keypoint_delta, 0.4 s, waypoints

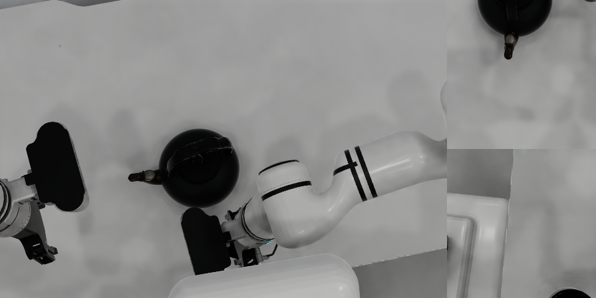R 20 962 105, -17 98 -5, -27 0 96, 50. L -247 812 109, 0 100 1, 32 1 -95, 61. Camera 1018, 0 96 26, 100 0 0

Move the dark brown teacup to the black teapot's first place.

R550500541496500512503501489 L532498523494500512503500485
